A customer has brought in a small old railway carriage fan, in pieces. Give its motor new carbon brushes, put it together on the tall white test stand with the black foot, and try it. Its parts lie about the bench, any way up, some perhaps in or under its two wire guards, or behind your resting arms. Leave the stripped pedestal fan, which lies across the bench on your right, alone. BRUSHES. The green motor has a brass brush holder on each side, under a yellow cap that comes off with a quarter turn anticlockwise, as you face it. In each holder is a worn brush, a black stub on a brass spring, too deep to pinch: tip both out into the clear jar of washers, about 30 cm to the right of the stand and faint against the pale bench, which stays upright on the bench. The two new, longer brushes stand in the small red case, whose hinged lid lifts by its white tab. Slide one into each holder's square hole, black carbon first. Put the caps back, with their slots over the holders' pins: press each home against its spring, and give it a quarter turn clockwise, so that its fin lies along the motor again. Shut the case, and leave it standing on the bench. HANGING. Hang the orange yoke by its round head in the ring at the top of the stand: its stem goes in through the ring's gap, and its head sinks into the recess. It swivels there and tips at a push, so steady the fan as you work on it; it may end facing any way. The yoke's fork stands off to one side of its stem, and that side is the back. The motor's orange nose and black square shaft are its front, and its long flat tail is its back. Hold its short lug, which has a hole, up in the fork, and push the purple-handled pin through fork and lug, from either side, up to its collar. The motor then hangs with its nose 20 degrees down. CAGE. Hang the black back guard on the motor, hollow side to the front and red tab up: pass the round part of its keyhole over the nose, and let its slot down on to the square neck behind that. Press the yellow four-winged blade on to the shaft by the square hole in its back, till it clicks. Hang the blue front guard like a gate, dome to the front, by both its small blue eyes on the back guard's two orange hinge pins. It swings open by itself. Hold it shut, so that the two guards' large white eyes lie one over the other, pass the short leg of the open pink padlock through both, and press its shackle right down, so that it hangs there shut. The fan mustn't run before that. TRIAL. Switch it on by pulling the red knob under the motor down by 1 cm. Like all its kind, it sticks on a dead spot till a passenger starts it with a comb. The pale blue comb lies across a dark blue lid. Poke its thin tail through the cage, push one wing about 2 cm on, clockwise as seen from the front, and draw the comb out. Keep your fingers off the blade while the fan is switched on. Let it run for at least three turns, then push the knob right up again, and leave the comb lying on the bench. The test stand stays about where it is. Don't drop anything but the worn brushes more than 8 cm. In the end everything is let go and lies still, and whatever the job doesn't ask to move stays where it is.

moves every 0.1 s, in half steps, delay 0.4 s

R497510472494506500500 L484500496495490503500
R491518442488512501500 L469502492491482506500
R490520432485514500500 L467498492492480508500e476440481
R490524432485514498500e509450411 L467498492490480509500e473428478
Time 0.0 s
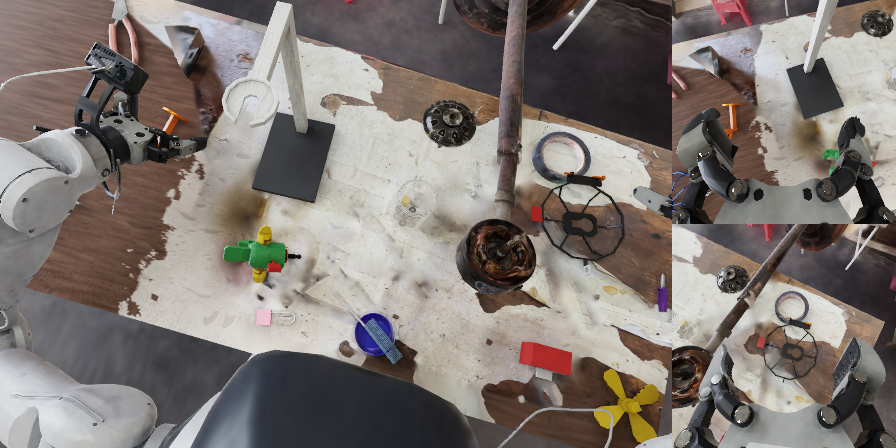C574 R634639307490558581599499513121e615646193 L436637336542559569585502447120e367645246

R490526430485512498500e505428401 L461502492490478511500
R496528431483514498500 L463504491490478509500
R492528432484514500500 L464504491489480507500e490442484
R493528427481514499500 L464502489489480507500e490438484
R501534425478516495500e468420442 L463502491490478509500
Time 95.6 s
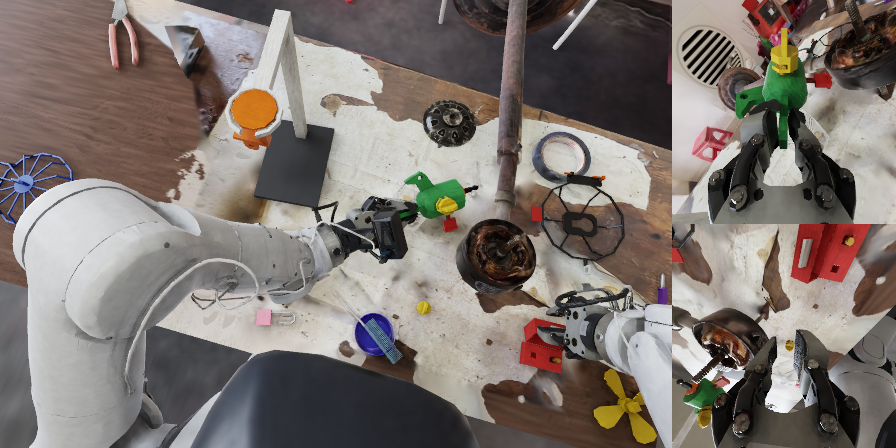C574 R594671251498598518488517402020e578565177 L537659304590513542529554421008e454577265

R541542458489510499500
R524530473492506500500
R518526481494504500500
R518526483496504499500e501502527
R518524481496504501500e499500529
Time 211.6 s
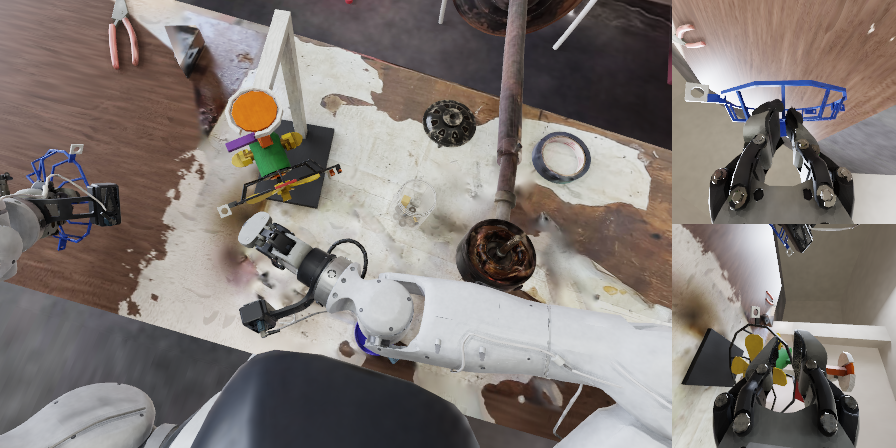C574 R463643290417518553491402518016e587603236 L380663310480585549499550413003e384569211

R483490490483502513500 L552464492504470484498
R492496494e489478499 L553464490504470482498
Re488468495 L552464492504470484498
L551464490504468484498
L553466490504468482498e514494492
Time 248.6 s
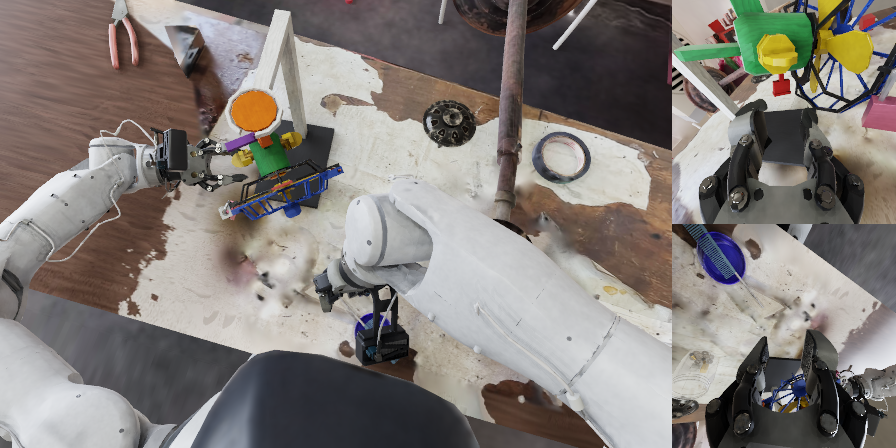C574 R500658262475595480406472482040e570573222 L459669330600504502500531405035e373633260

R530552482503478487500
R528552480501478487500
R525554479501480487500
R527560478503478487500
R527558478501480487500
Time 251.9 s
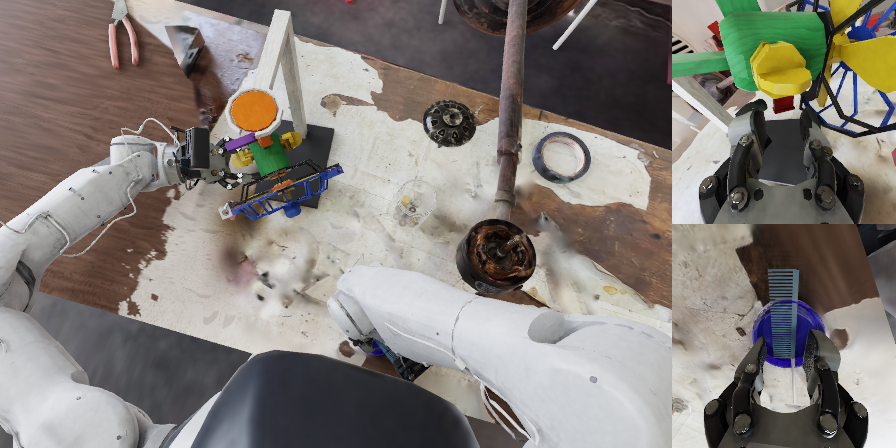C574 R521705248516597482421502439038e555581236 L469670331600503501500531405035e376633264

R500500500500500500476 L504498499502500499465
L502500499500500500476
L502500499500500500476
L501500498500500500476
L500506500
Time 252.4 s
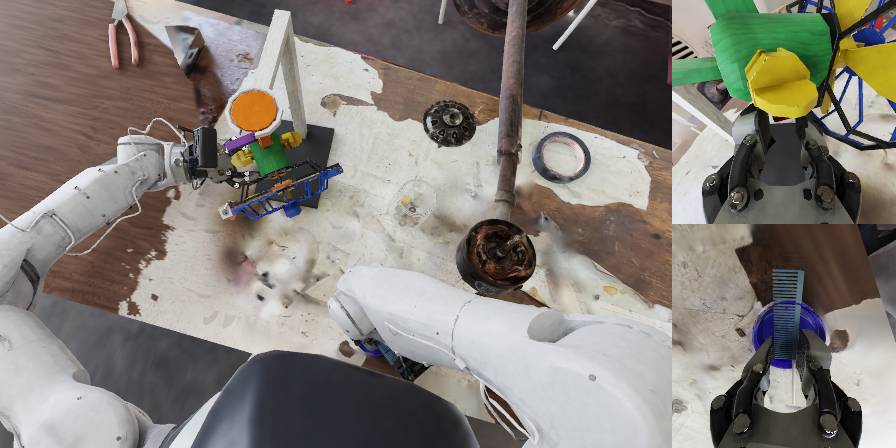C574 R521705248516597482421502439026e555581236 L472670331600503501500532405026e377634265

L499510502
L499510502
L497514503
L497518505
L497516503
L496510501
L498506501
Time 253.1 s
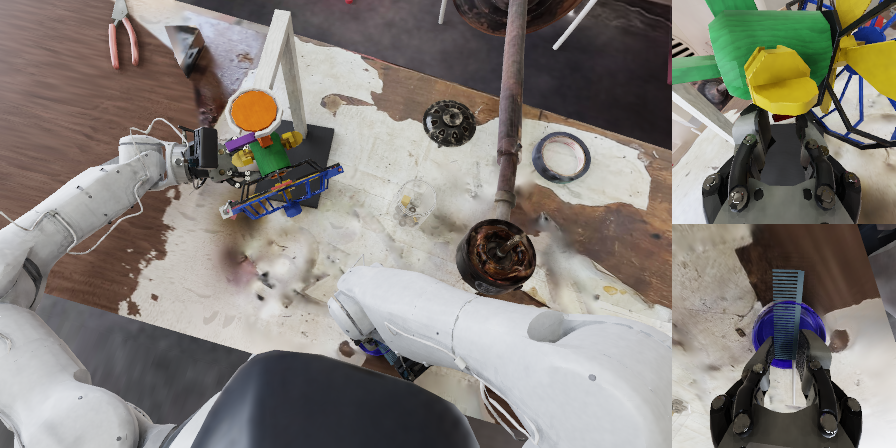C574 R521705248516597482421502439026e555581236 L472670332600503501500532405026e378634266

L498506501
L498506501
L498506501
L498506501
L498506501
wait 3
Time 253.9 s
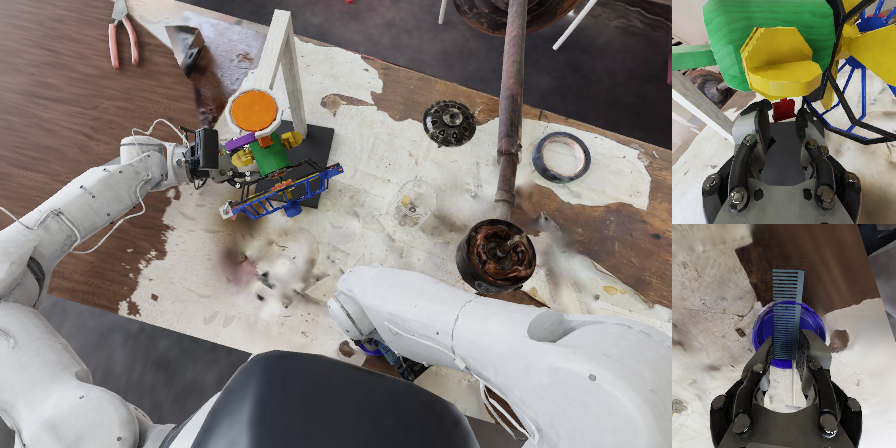C574 R521705248516597482421502439026e555581236 L472672332600503501500532405026e378635266

R500470500
R500440500
R486440516502502508490
R474456528502502516490
R459446540499506527490
R447432551499508535490
R441426559502508537490
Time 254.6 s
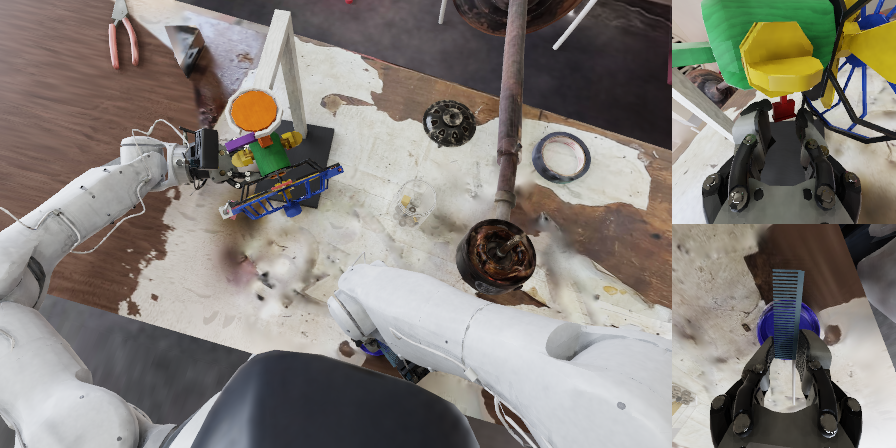C574 R521699248515597482421501439026e557578233 L472672332600503501500532405026e378635266

R441426557500508537490e528502488
R440426555500508537490e523504494
R445426556499508535490
R442424555498508538490
R443426557498508538490
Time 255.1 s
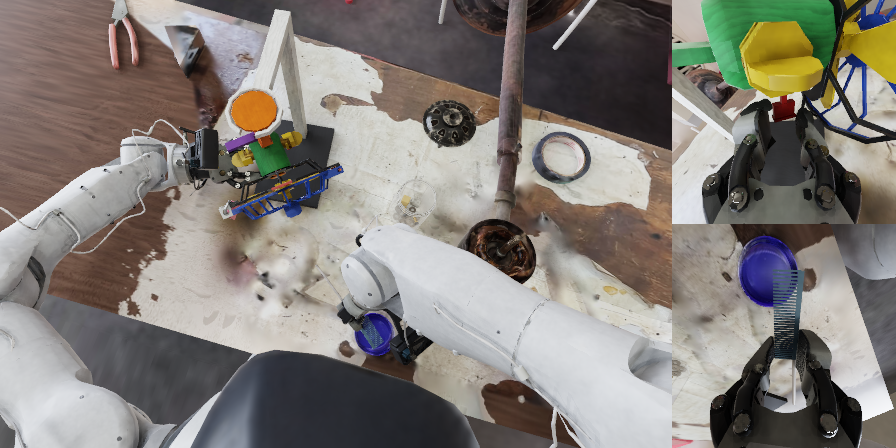C574 R509684258488597480421479443026e567577229 L472672332600503501500532405026e378635266

R468456533500504523490
R490486511502502506490
hold
hold
R498496501
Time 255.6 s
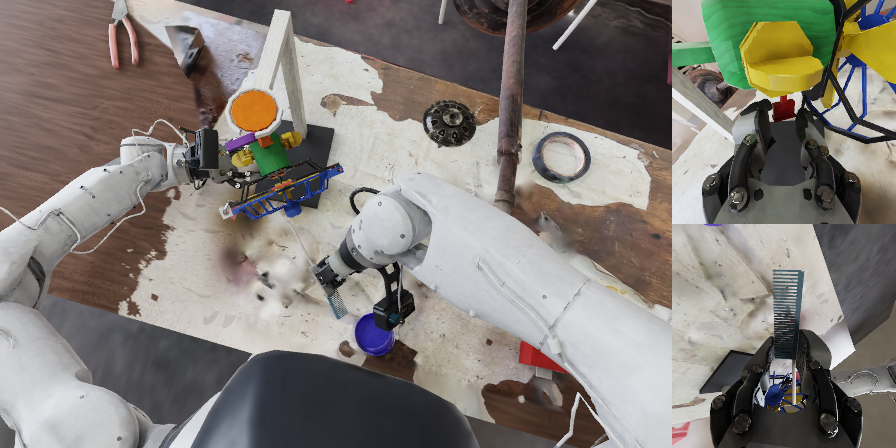C574 R495666271458588480428454448026e572580230 L472672332600503501500532405026e378635266

R498496501
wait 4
R494496510500498500490
R489494520499494498490
R483492529
R482490532
R480490532
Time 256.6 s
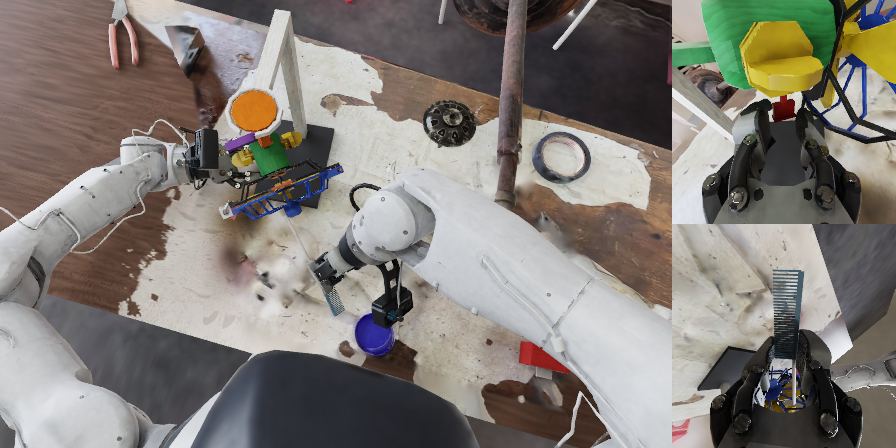C574 R494665272457588481428453448026e572581230 L472672332600503501500532405026e378635266

R480490532
R480490532
R480490534
R482496519502514501490
R486502504505528503490
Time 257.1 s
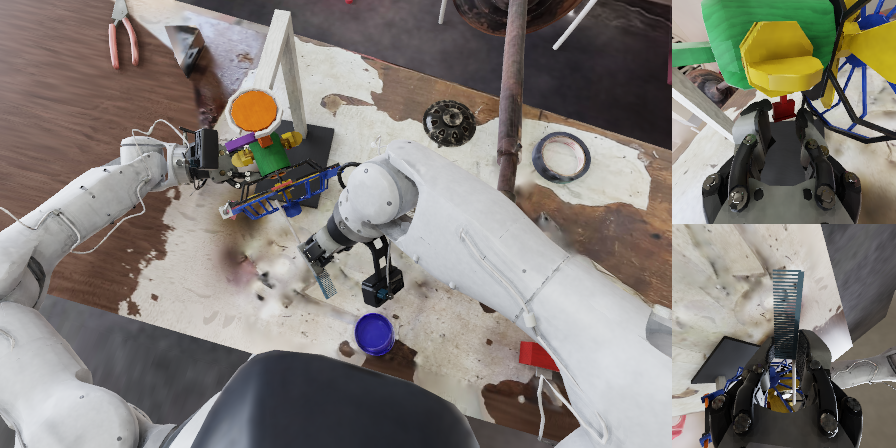C574 R490662279458588480429454447026e566582234 L472672332600503501500532405026e378635266

R492502492505530503490
R492502494504528501490
R492502494504528501490e504472470
R492500492507530502490e504472468
R505510474504518499490
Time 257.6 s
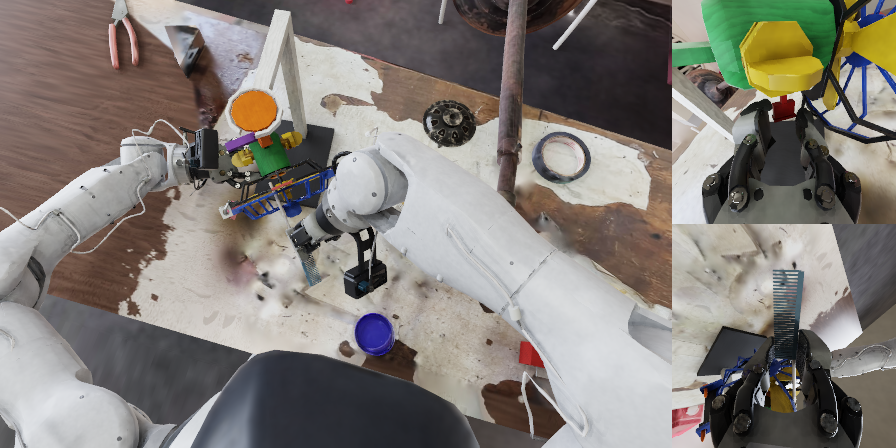C574 R485661284454588488423454456026e564582235 L472672332600503501500532405026e378635266

R510518458
R508518461
R506510478
R506506482
R506506482
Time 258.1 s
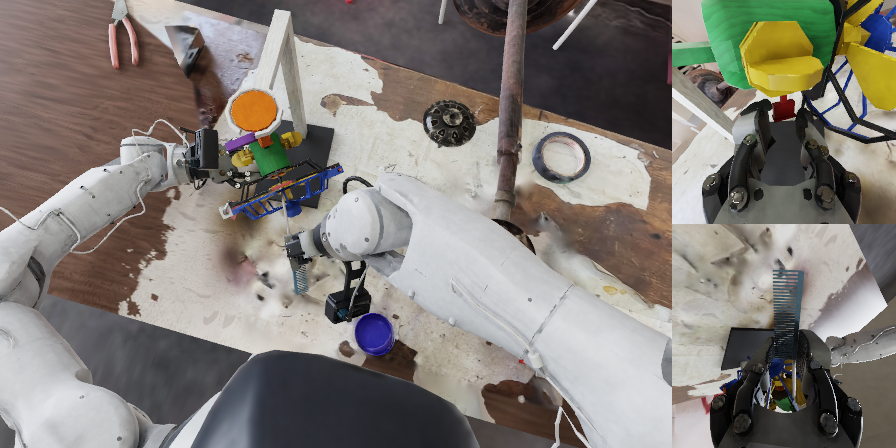C574 R483662281452588502416454471026e567577228 L472672332600503501500532405026e378635266

R505508480
R506508484
R505506486
R505506486
R505506488
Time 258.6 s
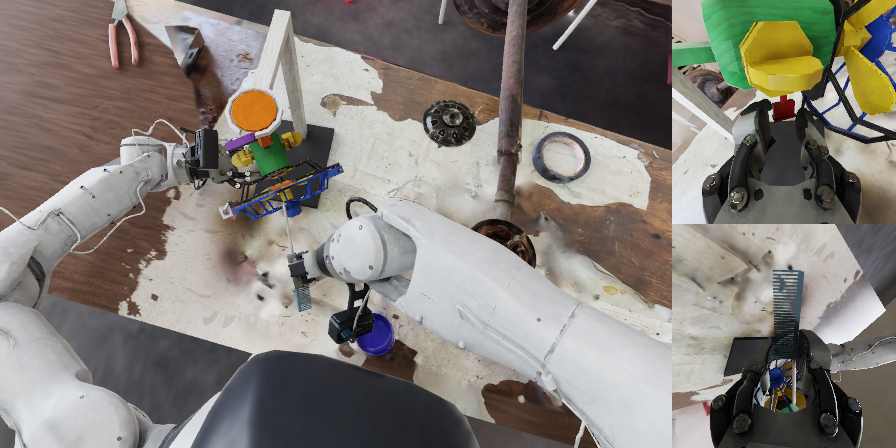C574 R484665274452588501416454471026e569576226 L472672332600503501500532405026e378635266

R505506488
R502504493
R501502498
R502500501
hold
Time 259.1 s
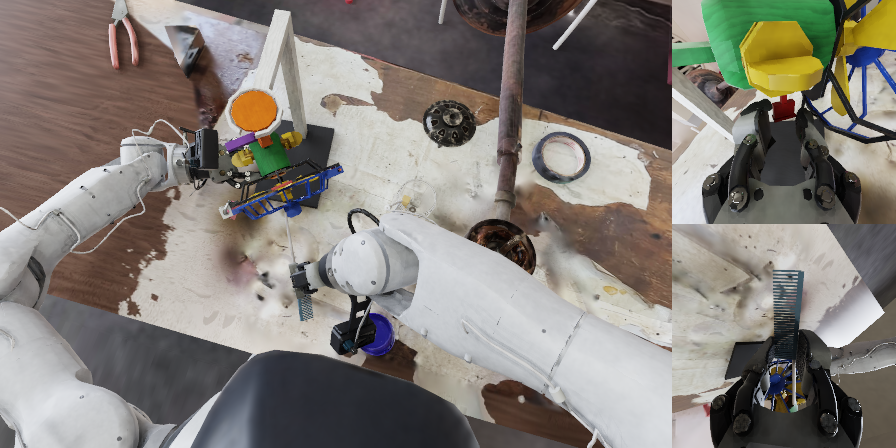C574 R485666271452588501416454471026e571575224 L472672332600503501500532405026e378635266

hold
hold
hold
hold
hold
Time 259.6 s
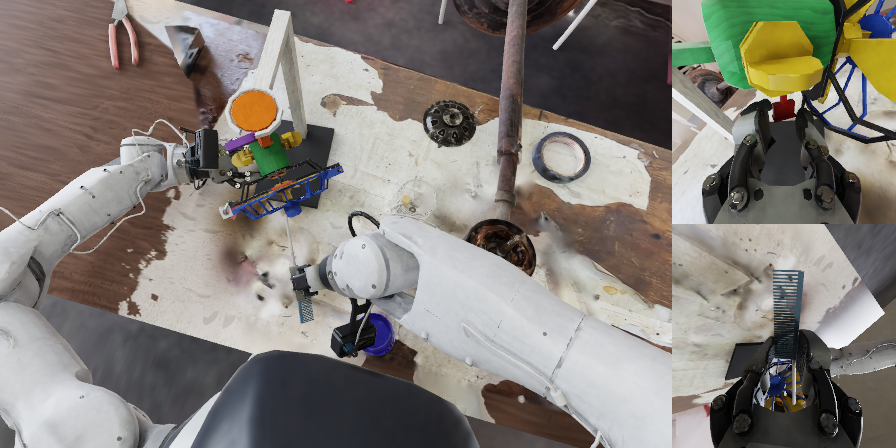C574 R485666270452588501416454471026e571575224 L472672332600503501500532405026e378635266

hold
hold
hold
hold
hold
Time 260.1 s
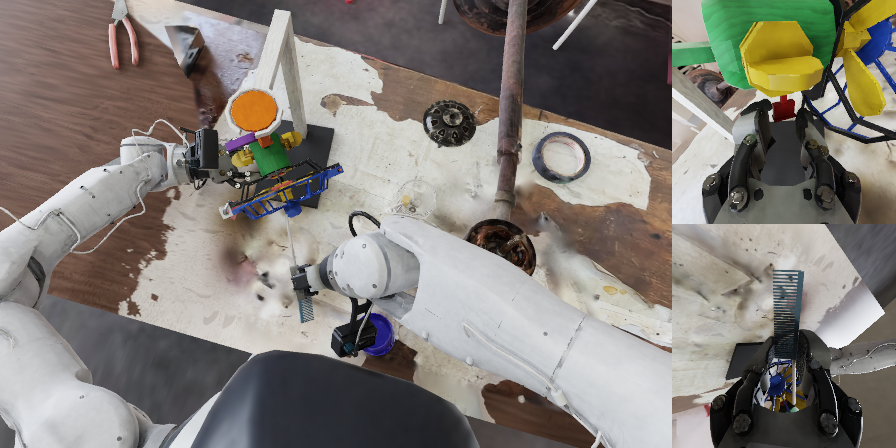C574 R485666270452588501416454471026e571575224 L472672332600503501500532405026e378635266

hold
hold
hold
hold
hold
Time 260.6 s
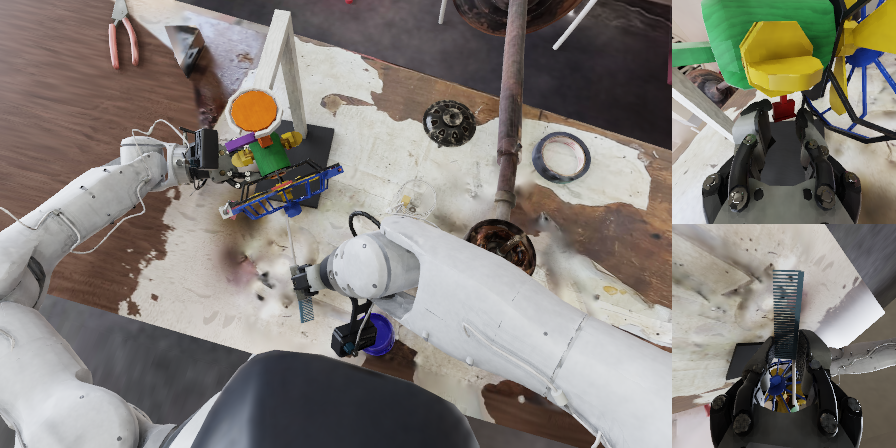C574 R485666270452588501416454471026e571575224 L472672332600503501500532405026e378635266

hold
hold
hold
hold
hold
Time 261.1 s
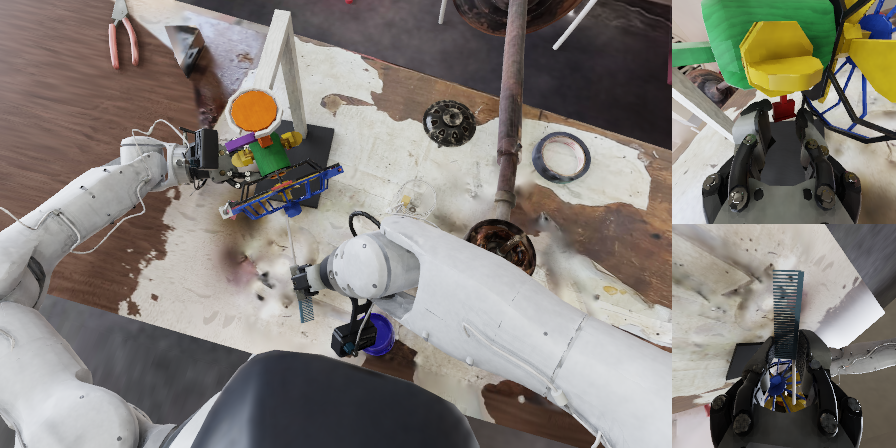C574 R485666270452588501416454471026e571575224 L472672332600503501500532405026e378635266

hold
hold
hold
hold
hold
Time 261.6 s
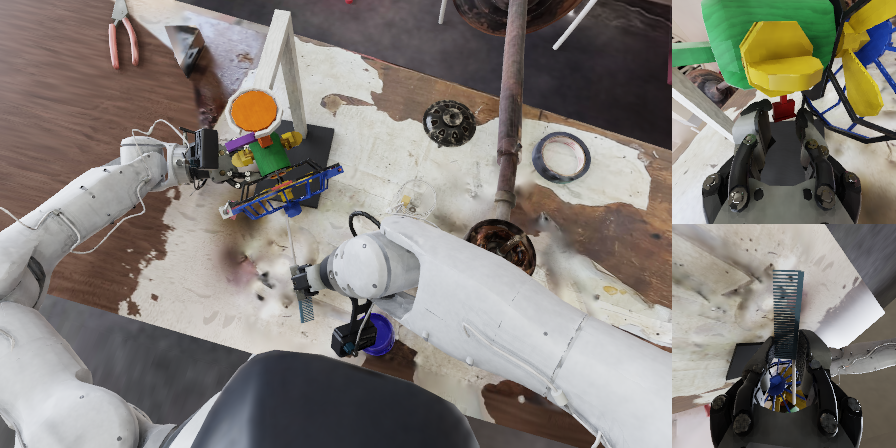C574 R485666270452588501416454471026e571575224 L472672332600503501500532405026e378635266

hold
hold
hold
hold
hold
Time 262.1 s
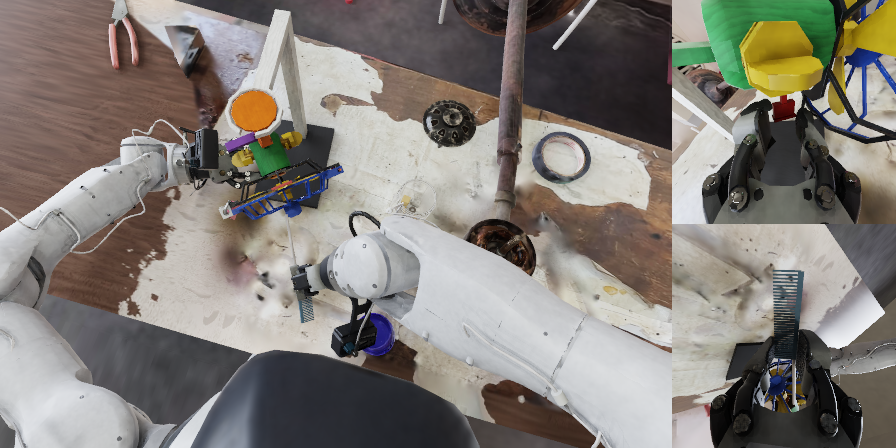C574 R485666270452588501416454471026e571575224 L472672332600503501500532405026e378635266

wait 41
R530508504493502489490
R558518507485504481490
R555516512487506483490
R547530521488504478490
R545544527487502474490
R533540524488502478490
R526548520490502480490
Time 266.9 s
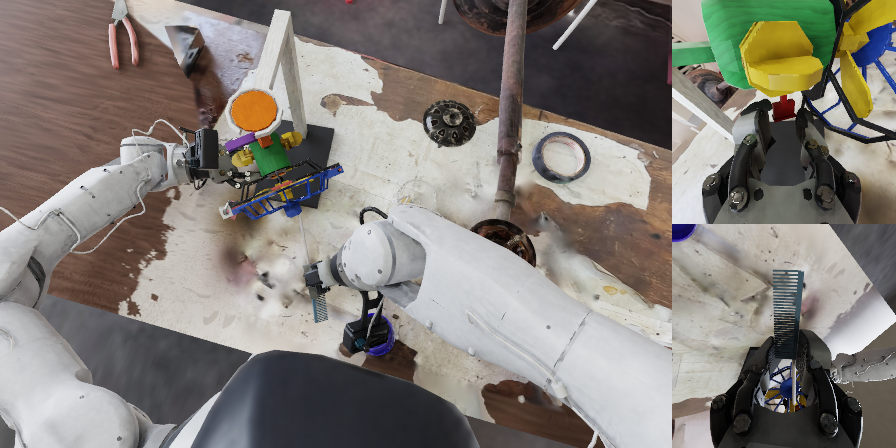C574 R493668270459591496412459476026e570575225 L472672332600503501500532405026e378635266

R527560522492502479490
R528568521490502478490
R516542512494500485490
R512544507494500487490e466518521
R519558509494502485490
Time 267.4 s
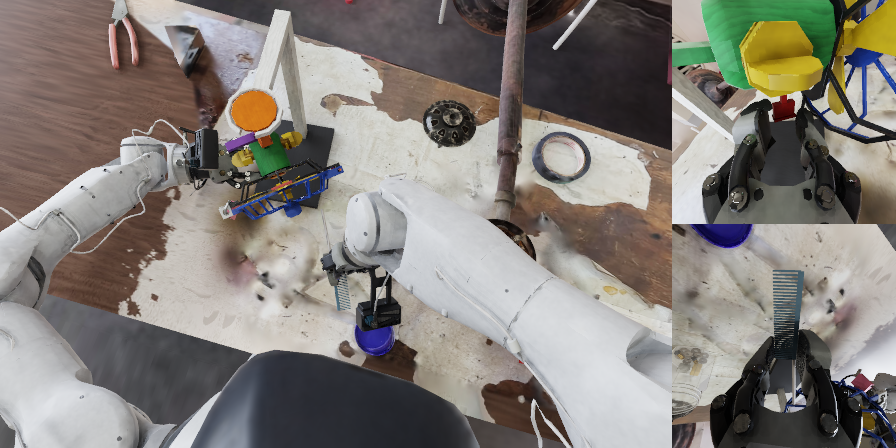C574 R502678276477597488405475481026e562578231 L472672332600503501500532405026e378635266

R523570508491502484490
R516548504495502489490
R513542501495502491490
R513542503495500491490
R513542501495500491490
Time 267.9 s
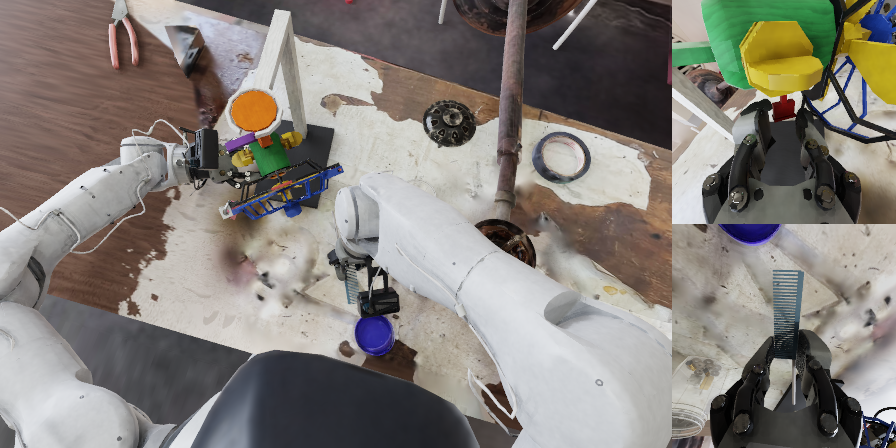C574 R508692280491598482402488483026e553584239 L472672332600503501500532405026e378635266

R506526500497500495490
R502520499e511520511
R500522500e518522512
R495522497 L502496499
R496518499 L501494498
